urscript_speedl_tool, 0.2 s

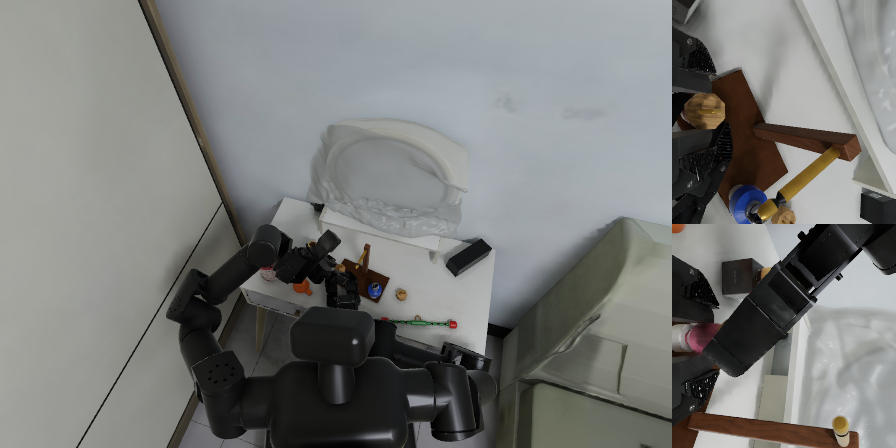R -5 1134 582, -10 19 98, 99 1 10, 28. L -8 1098 583, 50 79 36, 58 0 -81, 31. Camera 1175, -1 82 57, 100 2 0

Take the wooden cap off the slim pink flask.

speedl(in_tool([0.000, 0.001, -0.002, 0.00, 0.00, 0.00]), a=5) # right
rq_move(255) # right
speedl(in_tool([-0.002, 0.003, 0.002, 0.43, -0.01, -0.57]), a=5) # left
rq_move(255) # left
